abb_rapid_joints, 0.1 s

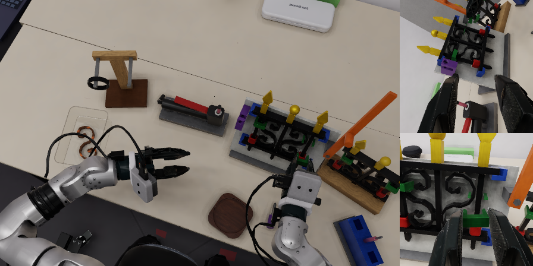R joints -44 -76 48 -37 81 3 -54, 353 -163 169, 98 4 -20, 5 -100 5, 24. L joints -16 71 -20 -21 -13 -25 -20, 274 69 174, 45 -88 -13, -54 -16 -82, 36. Camera 75 -34 922, 34 12 -93, 32 -95 0
T_ROB_R: MoveAbsJ [-43.6,-75.5,48.0,-36.8,80.7,3.4,-54.3], vmax, fine, tool0;
T_ROB_R: g_MoveTo 24.5;
T_ROB_L: MoveAbsJ [-16.3,70.9,-20.5,-20.8,-12.6,-24.9,-20.2], vmax, fine, tool0;
T_ROB_L: g_MoveTo 35.8;

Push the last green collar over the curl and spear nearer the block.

T_ROB_R: MoveAbsJ [-43.4,-66.7,48.8,-31.5,72.3,-1.3,-61.0], vmax, fine, tool0;
T_ROB_R: g_MoveTo 13.5;
T_ROB_L: g_MoveTo 35.9;
